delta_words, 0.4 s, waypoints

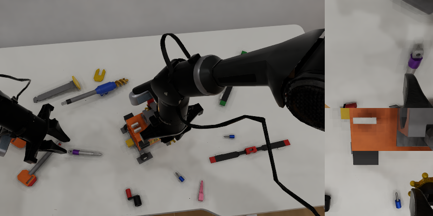R 20 611 287, 0 100 0, 87 0 50, 20. L -251 663 291, 47 88 -4, 8 0 100, 25. Camera 718, 0 86 51, 100 0 0

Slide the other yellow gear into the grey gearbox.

R left 4 down 2 away 11 tipaway 0 close 13 L right 0 tipaway 0 open 1
